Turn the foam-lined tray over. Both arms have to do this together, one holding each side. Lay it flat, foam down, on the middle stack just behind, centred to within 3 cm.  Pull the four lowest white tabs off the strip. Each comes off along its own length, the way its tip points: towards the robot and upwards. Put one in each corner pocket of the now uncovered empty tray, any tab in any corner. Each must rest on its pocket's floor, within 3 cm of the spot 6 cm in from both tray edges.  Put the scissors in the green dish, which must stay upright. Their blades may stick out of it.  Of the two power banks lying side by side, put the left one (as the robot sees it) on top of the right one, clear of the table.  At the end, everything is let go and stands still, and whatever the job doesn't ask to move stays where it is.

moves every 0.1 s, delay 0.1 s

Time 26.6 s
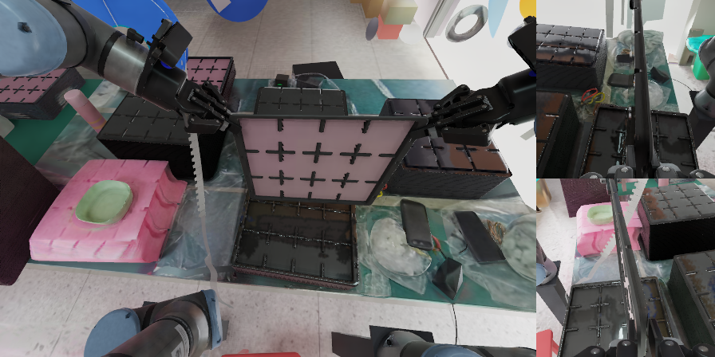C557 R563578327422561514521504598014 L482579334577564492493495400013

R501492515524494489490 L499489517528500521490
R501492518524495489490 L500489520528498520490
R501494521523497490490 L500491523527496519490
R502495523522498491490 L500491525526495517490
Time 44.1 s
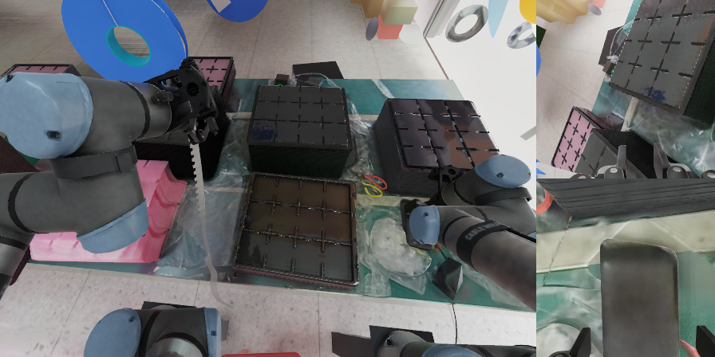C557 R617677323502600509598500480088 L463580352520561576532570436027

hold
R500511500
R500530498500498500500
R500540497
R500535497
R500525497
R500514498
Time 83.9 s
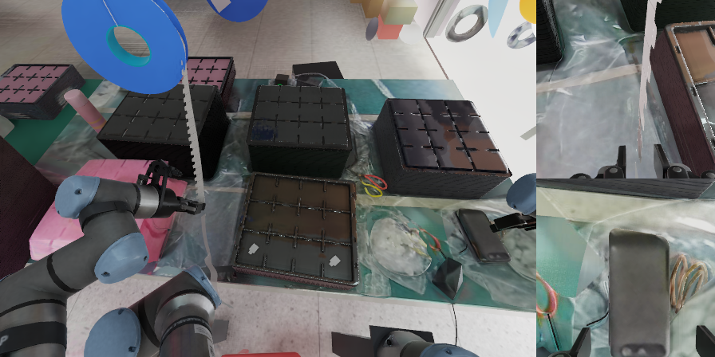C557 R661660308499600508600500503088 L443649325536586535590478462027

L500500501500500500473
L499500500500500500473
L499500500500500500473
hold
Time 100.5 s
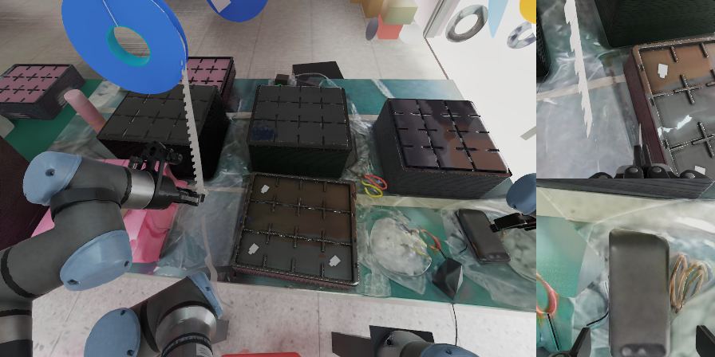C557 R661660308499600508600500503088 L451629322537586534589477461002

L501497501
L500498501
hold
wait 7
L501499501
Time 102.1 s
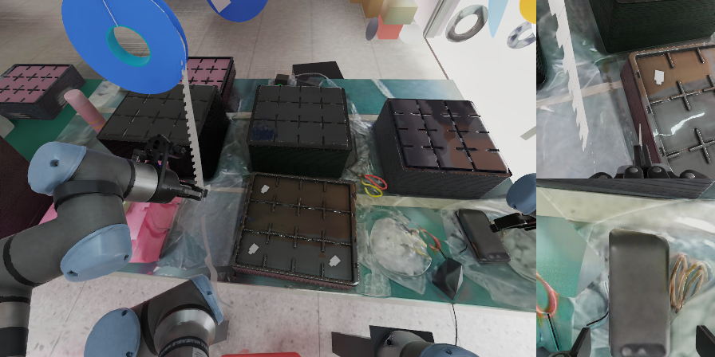C557 R661660308499600508600500503088 L454627325538586533588476460002

L565504555497509494498
L585512559496510493498
L605523558495511493498
L625535551494512492498
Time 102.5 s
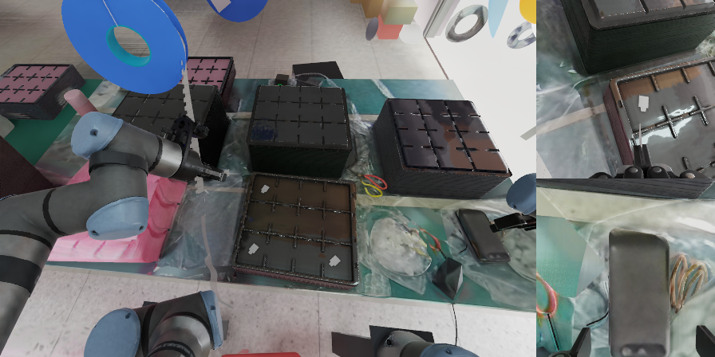C557 R661660308499600508600500503088 L467628338544585528584471454002

L602531536495509494498
L614540524495509494498
L623549511494509494498
L599541505495507495498
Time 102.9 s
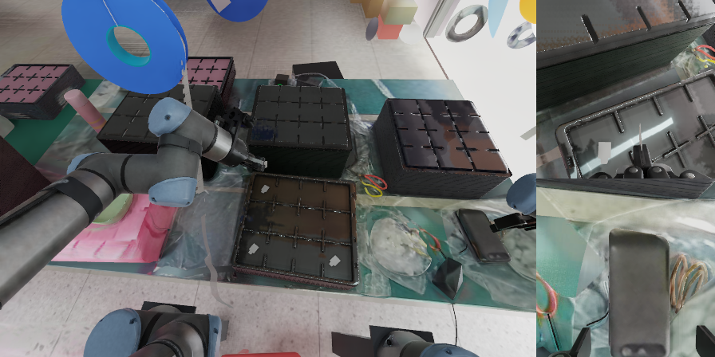C557 R661660308499600508600500503088 L494635349551583521578465449002

L610549494495508495498
L614555483494508495498
L590545483496506496498
L593549474495507496498
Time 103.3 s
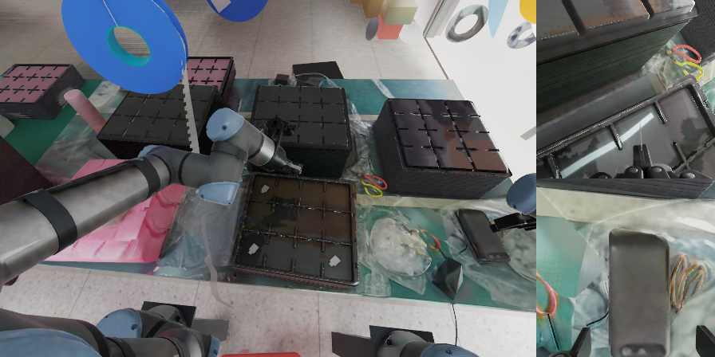C557 R661660308499600508600500503088 L520647349556582514573459446002

L587549469495506496498
L580547466495506497498
L564539470496505497498
L543527478497503498498
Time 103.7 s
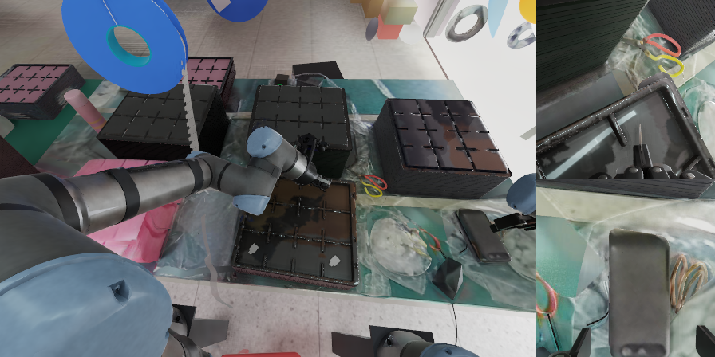C557 R661660308499600508600500503088 L541658342559581507569455444002

L525516486
L513509492
L506504496
L503502498
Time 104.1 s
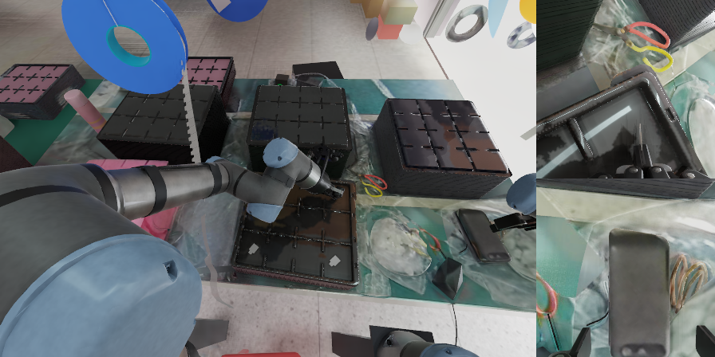C557 R661660308499600508600500503088 L549663338560580505567453443002

L501501499
hold
hold
L500500499500500500514
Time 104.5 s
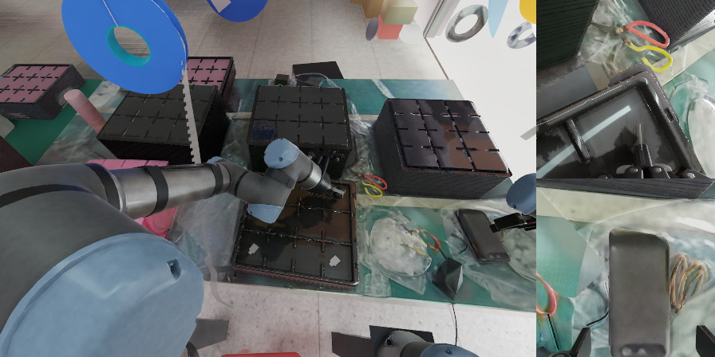C557 R661660308499600508600500503088 L550663338560580505567453443002

L500500499500500500509
L500500499500500500509
L500500499500500500509
L494492499500500500505
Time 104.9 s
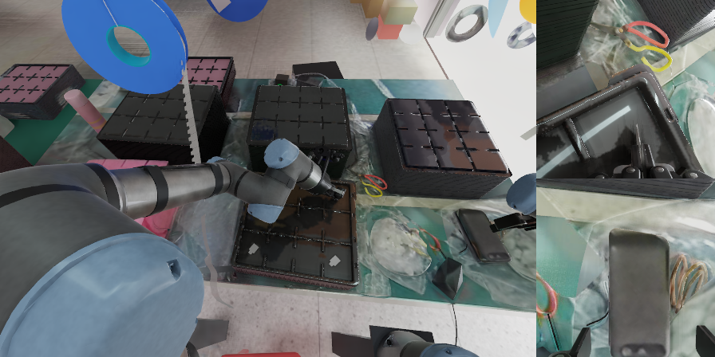C557 R661660308499600508600500503088 L550663338560580505567453443010

L488484498
L496476500498492502540
L506471501496485503540
L518471503494478505540
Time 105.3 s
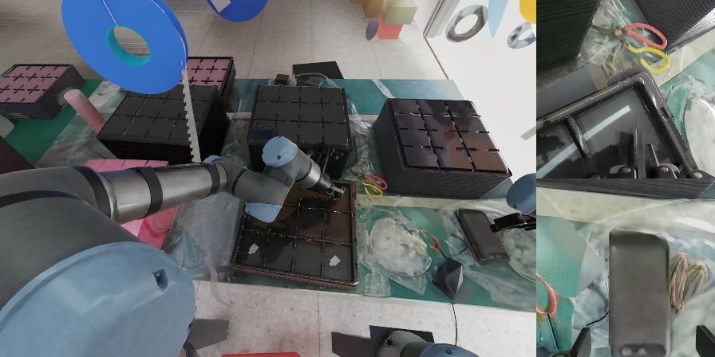C557 R661660308499600508600500503088 L549661338560580505567453443011

L528470505493473505540
L533471506492471505540
L535471506492470505540
L537472506492469505539
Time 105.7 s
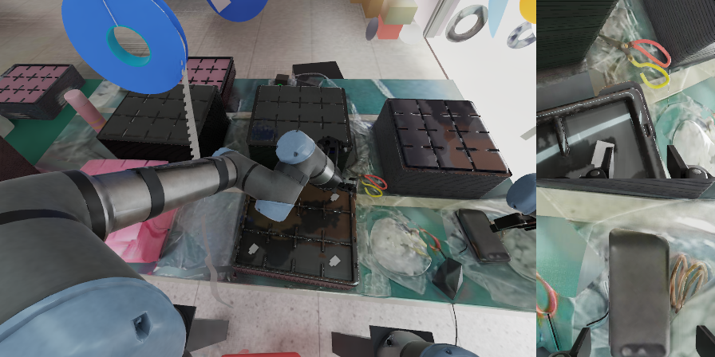C557 R661660308499600508600500503088 L554654339554583512580453462050

L537474505492469506536
L534477505493472505534
L531479504494475505523
L522485503496482503508
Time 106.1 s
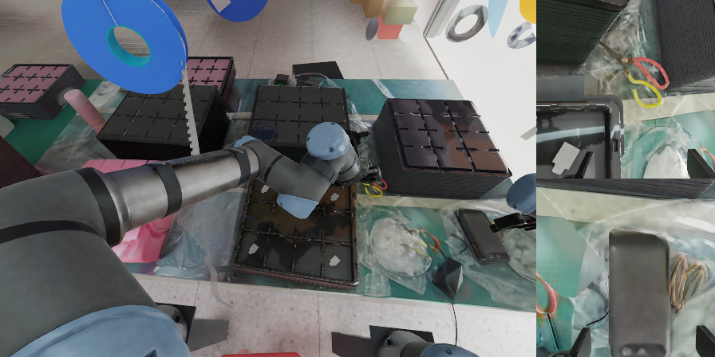C557 R661660308499600508600500503088 L563647340547586519588455487083

L514491502497489502500
L507495501498494501500
L503498501499497501500
hold
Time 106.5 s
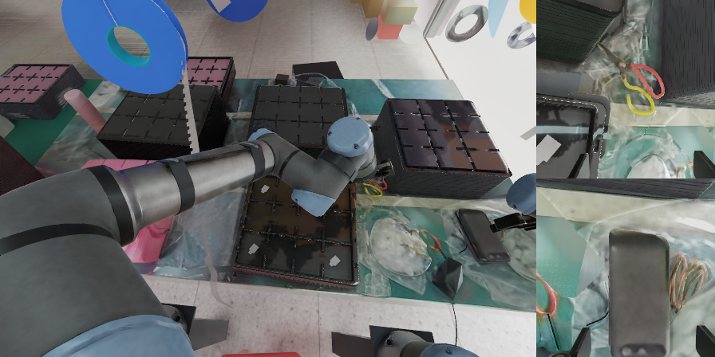C557 R661660308499600508600500503088 L567644340543588522590457498087

hold
hold
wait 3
L501501501499499500500
L505503504497496500500
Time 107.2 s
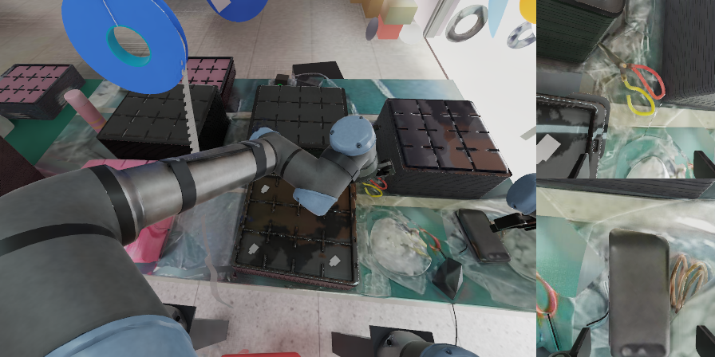C557 R661660308499600508600500503088 L568644340542588522590457500087

L510507508494491501500
L516511513491486501500
L521517518487480502500
L526522522484474503500
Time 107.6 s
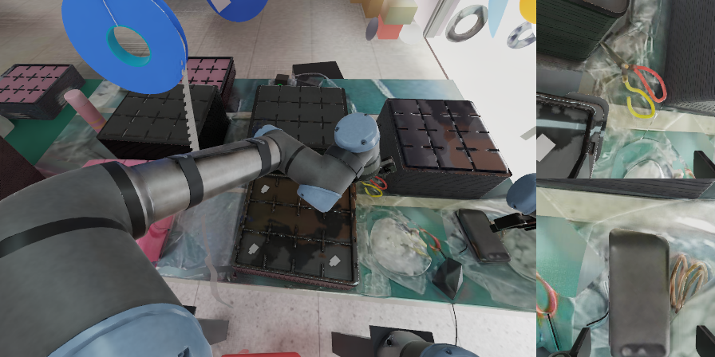C557 R661660308499600508600500503088 L570646342540589521590458507087

L530527524482469504500
L533531526481465505500
L534535525480462507500
L534538524480460508500
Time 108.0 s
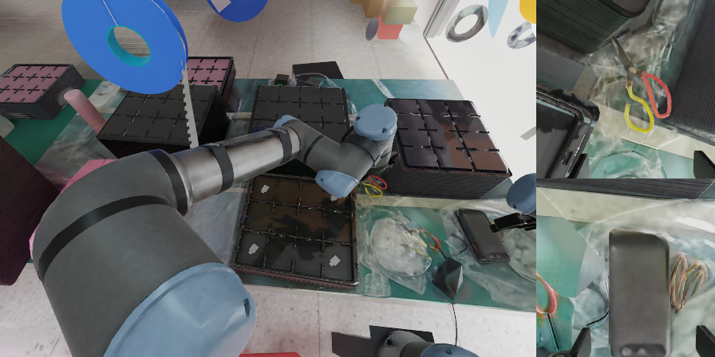C557 R661660308499600508600500503088 L577652348532593517587464535087

L533541522481458509500
L531542520483458509500
L528542517485459509500
L525540513487462509500
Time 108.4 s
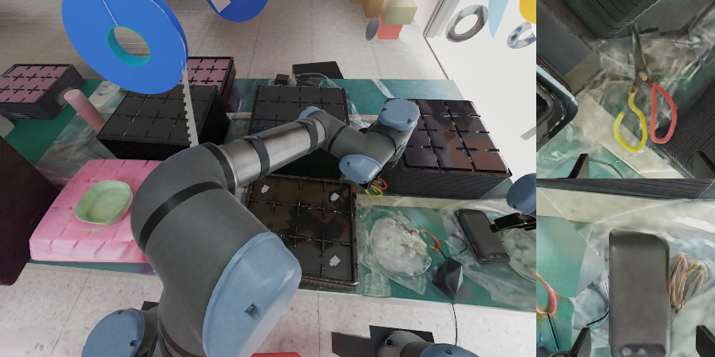C557 R661660308499600508600500503088 L584660353522597511574476563087

L521538510489465509500
L517533507491470508500
L513528505493475507500
L509521503495482505500
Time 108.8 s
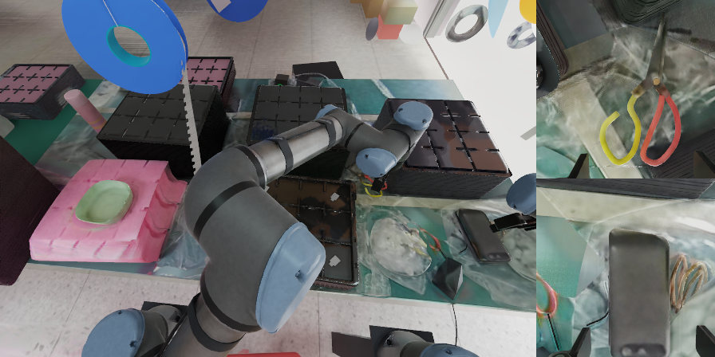C557 R661660308499600508600500503088 L590670356511599505549490587087

L506513502497488504500
L503508501498493502500
L502504501499497501500
L501502500
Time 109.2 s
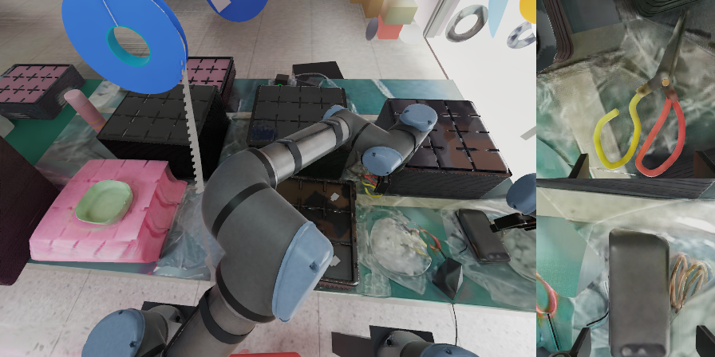C557 R661660308499600508600500503088 L592674357507600503538494592087

hold
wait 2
L500513500498501500500
L500535499495504501500
L500546499494505501500
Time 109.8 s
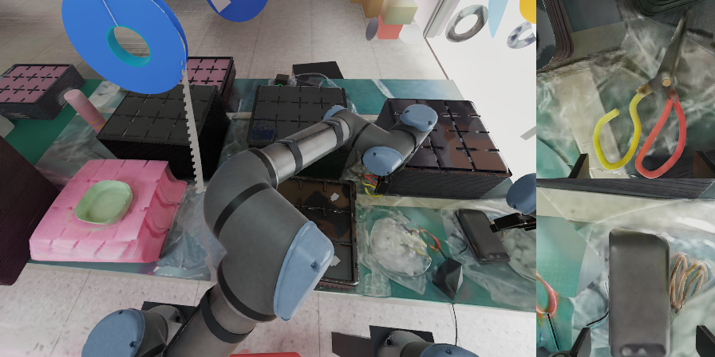C557 R661660308499600508600500503088 L592675357507600502538495592087

L500540500495504500500
L500528500496503500500
L500516501
L500508501
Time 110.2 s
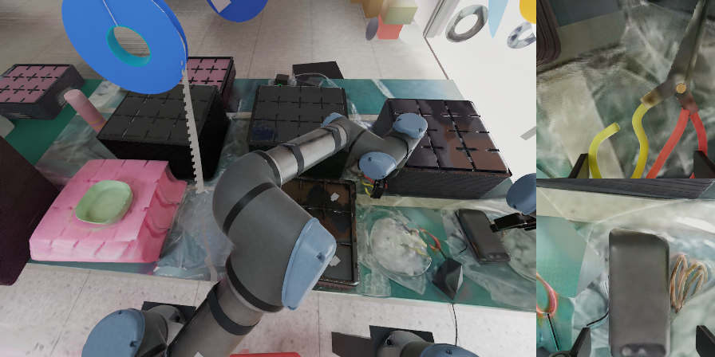C557 R661660308499600508600500503088 L592685356506600498541499591087

L500504501
hold
hold
hold
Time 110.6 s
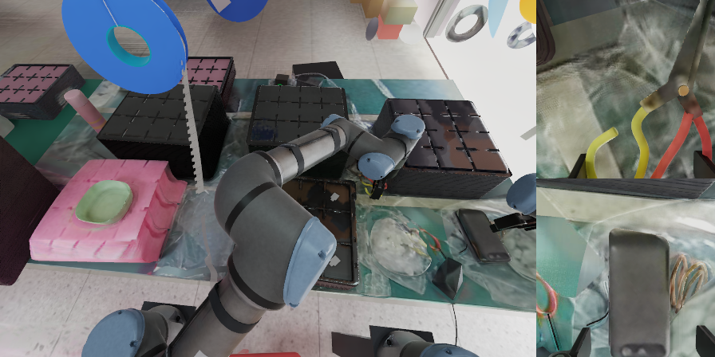C557 R661660308499600508600500503088 L592686356506600497542500591087

hold
L500499500500500500460
L500499500500500500460
L500499500500500500460
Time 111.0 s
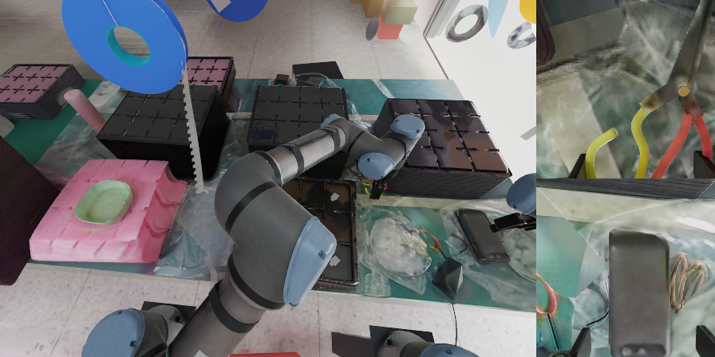C557 R661660308499600508600500503088 L592686357506600497542500591087

hold
L500499500500500500465
L500499500500500500470
L500499500500500500470
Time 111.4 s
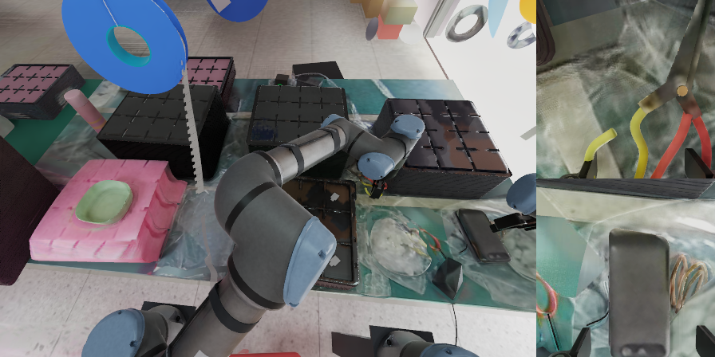C557 R661660308499600508600500503088 L592686356506600497542500591075

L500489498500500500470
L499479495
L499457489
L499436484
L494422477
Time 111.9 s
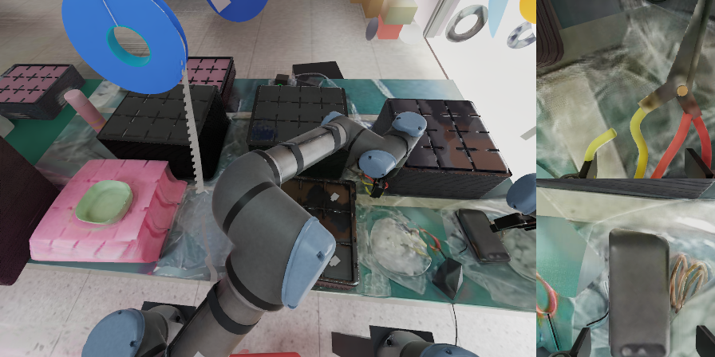C557 R661660308499600508600500503088 L591682356506600496542501591075

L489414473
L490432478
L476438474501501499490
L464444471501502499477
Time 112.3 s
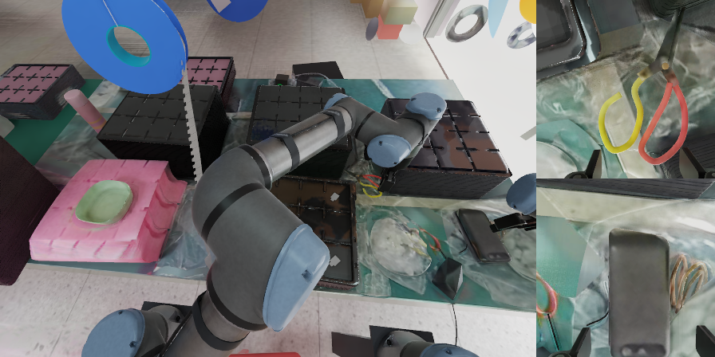C557 R661660308499600508600500503088 L590664350506600497542500591065

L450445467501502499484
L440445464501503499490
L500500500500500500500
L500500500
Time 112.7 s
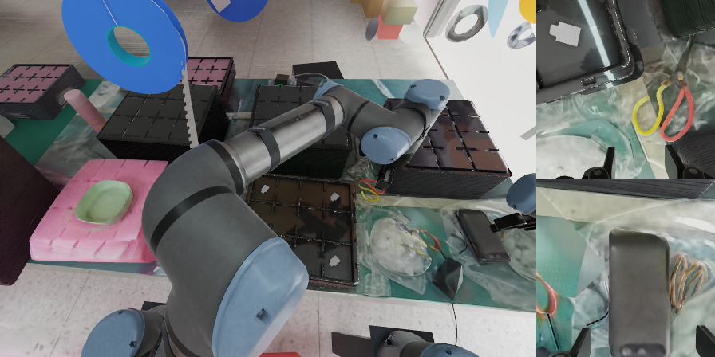C557 R661660308499600508600500503088 L580650343507600497543499590045

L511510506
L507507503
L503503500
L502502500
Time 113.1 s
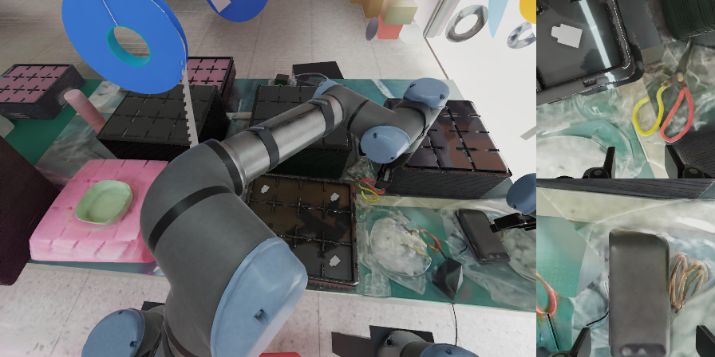C557 R661660308499600508600500503088 L581651344507600497543500590045

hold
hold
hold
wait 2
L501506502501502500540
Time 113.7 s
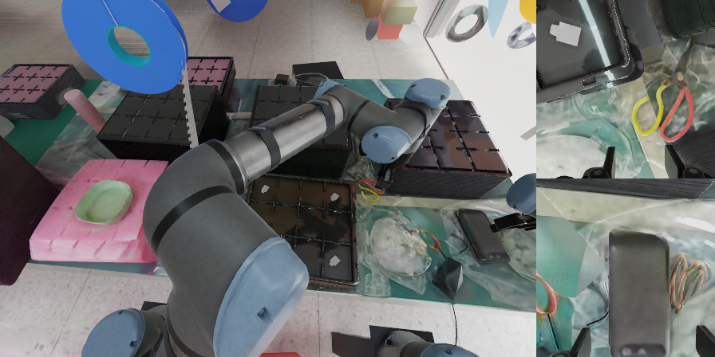C557 R661660308499600508600500503088 L581652344507600497543500590045

L502511504501503501540
L503516506501504501540
L503520507501504502540
L503516507501504501535
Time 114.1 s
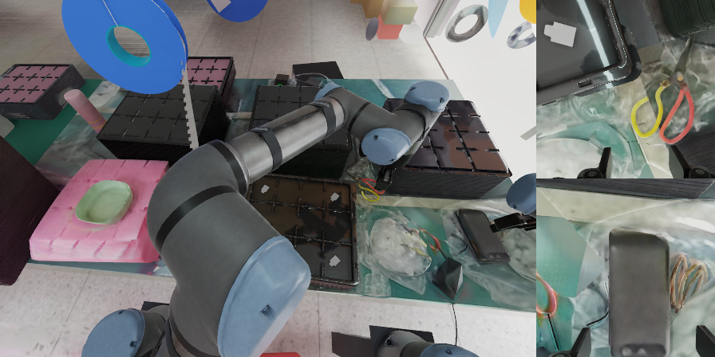C557 R661660308499600508600500503088 L582654345506600497544500590060

L504517507501504502519
L504518507501504502500
L505519508501504502500
L505521509502504502500
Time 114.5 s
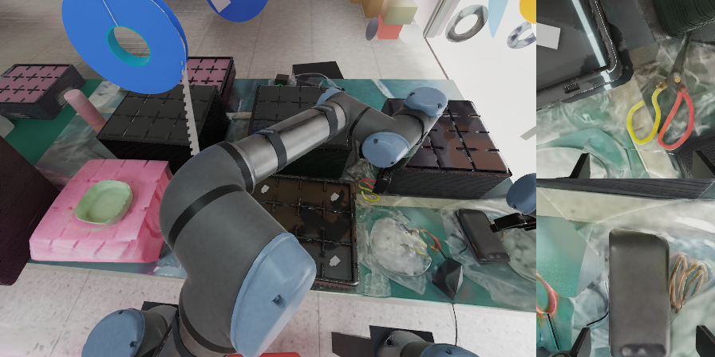C557 R661660308499600508600500503088 L583658346504600498547500588086

L505521509502504502500
L504520509502504502500
L504519508501504502500
L503516507501504501500
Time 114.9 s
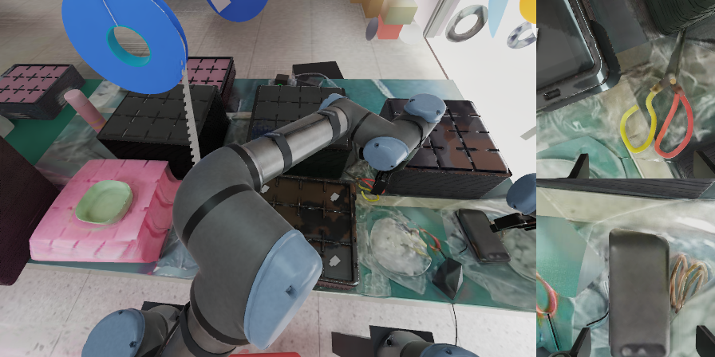C557 R661660308499600508600500503088 L584663348502600499550500587087

L503515506501504501500
L503513506501503501500
L503512506501503501500
L503512505
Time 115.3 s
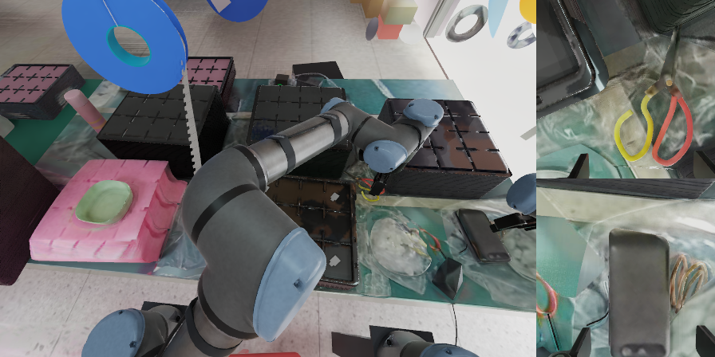C557 R661660308499600508600500503088 L584667350501600499553500585087

L503511505501502501500
L502510505
L502509504501502501500
L502508504
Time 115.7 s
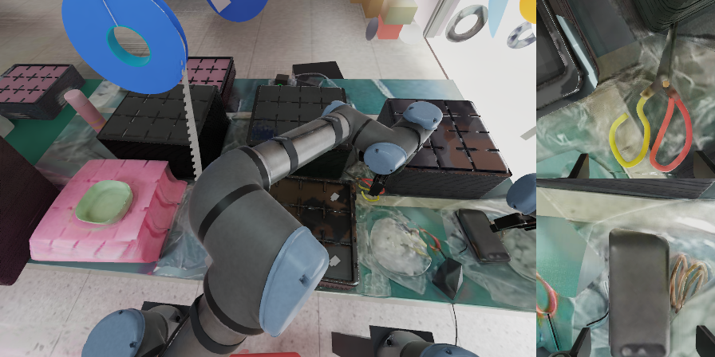C557 R661660308499600508600500503088 L585670351500600500554500584087

L502507503
L502506503500502501500
L501505503
L501505503
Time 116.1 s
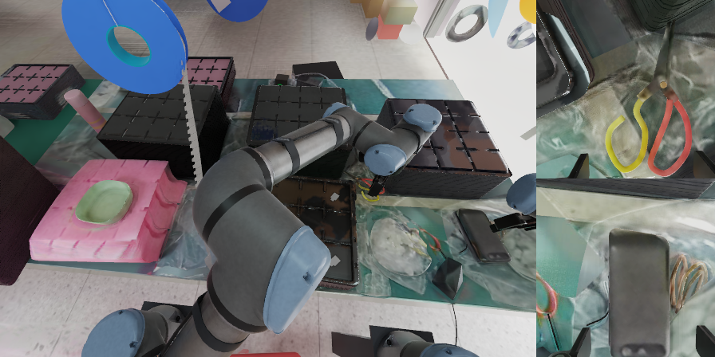C557 R661660308499600508600500503088 L586672352500600500555500583087

L500504502
L500503502
L500503502501501500500
L500503502
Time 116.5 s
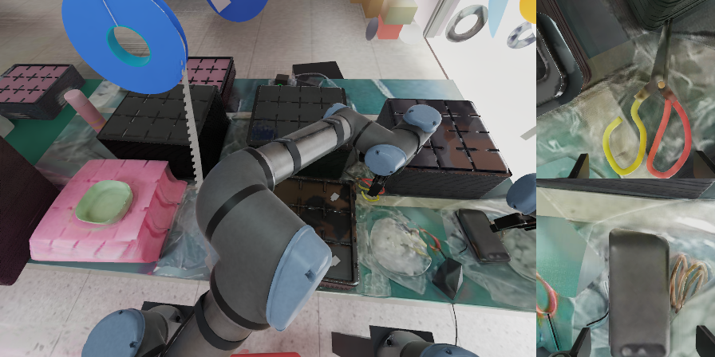C557 R661660308499600508600500503088 L586673352499600500556500583087

L500503502
L500504502
L500506501500501501500
L500506501
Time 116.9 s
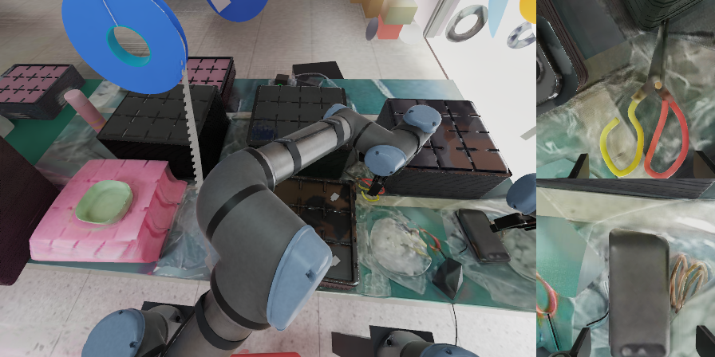C557 R661660308499600508600500503088 L586673353500600501556499583087

L500505501
L501504502
L501503502
L500503502500501500500
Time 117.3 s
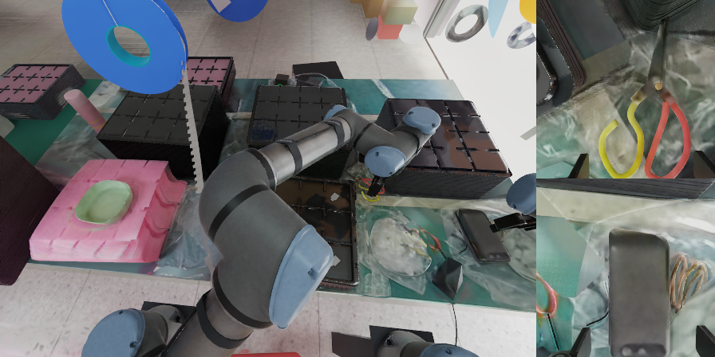C557 R661660308499600508600500503088 L586675353499600501557500582087

L500502501
hold
hold
hold
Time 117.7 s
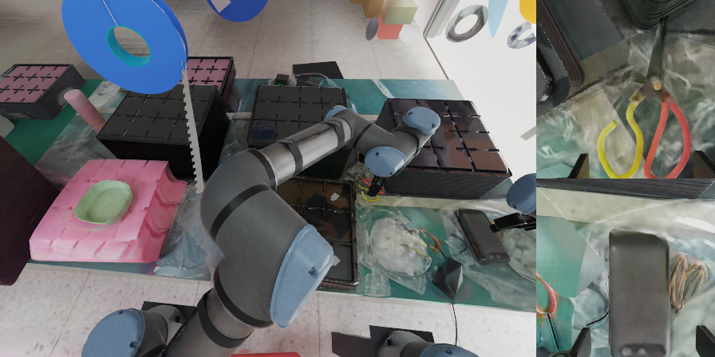C557 R661660308499600508600500503088 L586675353499600501557500582087

L500512501
L500534501500499500500
L499545501
L499539500
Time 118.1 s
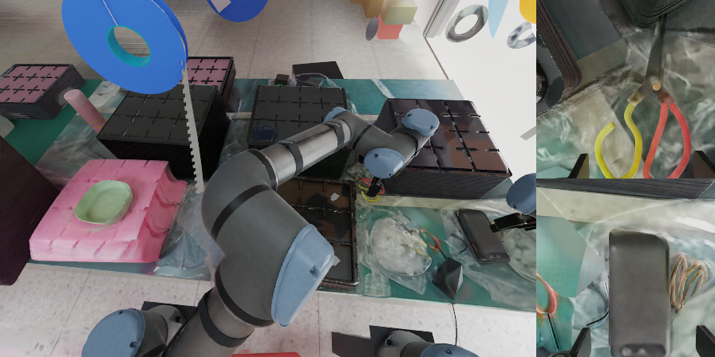C557 R661660308499600508600500503088 L587678353499600501558500582087

L499528500
L499516500
L499509500
L499505500
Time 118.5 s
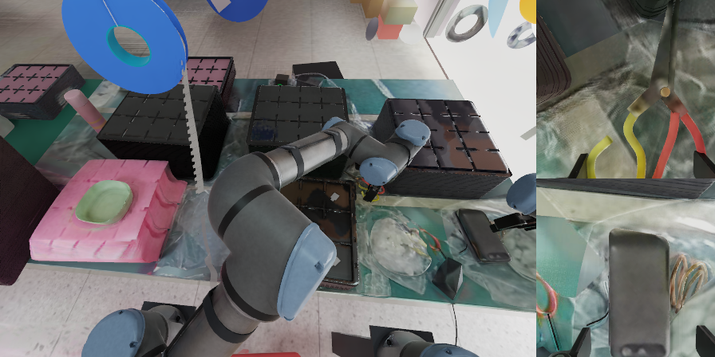C557 R661660308499600508600500503088 L587685353499600501557500582087

L499503500
hold
hold
L499501500500499501460
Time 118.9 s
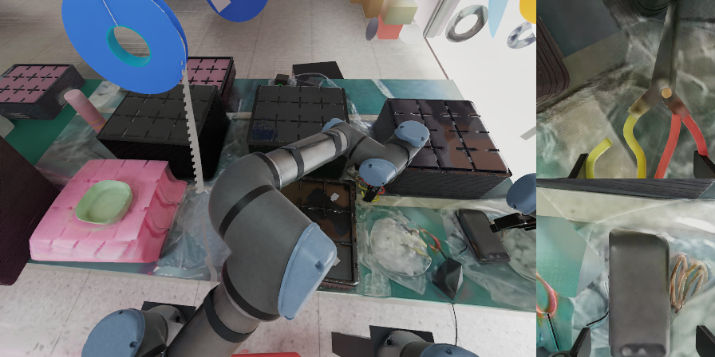C557 R661660308499600508600500503088 L587686353499600501557500582087

L499500500500499501460
L499500500500499501460
hold
L501498500500500500465
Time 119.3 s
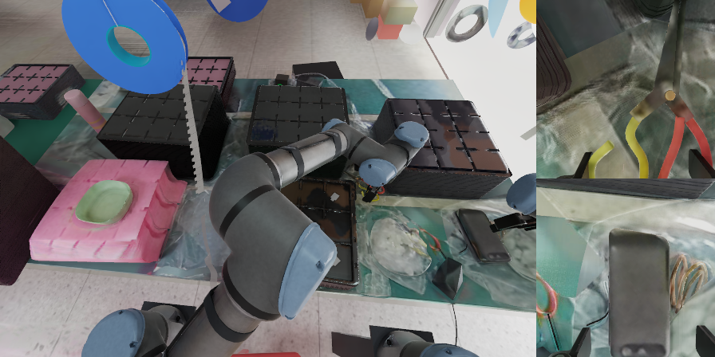C557 R661660308499600508600500503088 L586687353498600501556500583079

L501498500500500500470
L501498500500500500470
L501498500500500500470
L501498500
L501498500
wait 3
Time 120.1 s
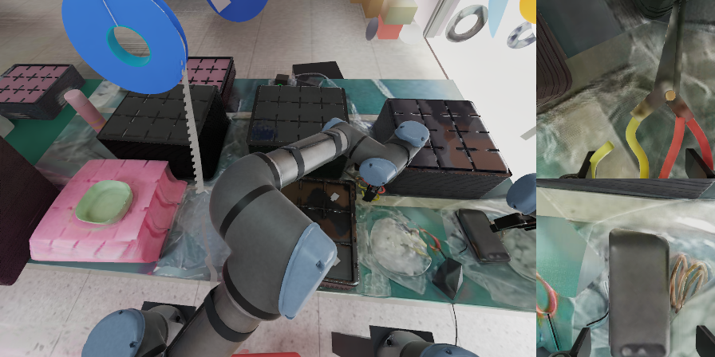C557 R661660308499600508600500503088 L586686353498600501556501583076

L500491495
L498484490
L495466479
L492450469
L489439461
L486431457
